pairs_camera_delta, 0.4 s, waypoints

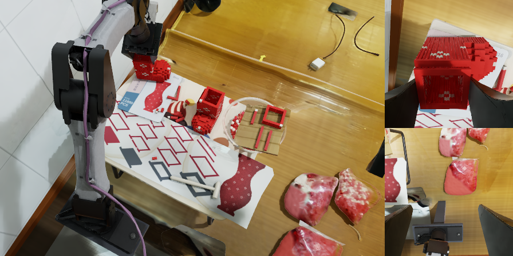R 355 82 510, 22 -1 97, 89 42 -20, 87. L -146 -214 903, 4 11 99, 99 14 -6, 55. Camera 800, 1 -45 -89

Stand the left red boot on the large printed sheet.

R: position x=+0 y=+0 z=+0 rotation rx=+0.1 ry=+0.0 rz=+0.0 | L: position x=+1 y=-12 z=-22 rotation rx=+2.7 ry=+0.4 rz=-0.2 grip=-13
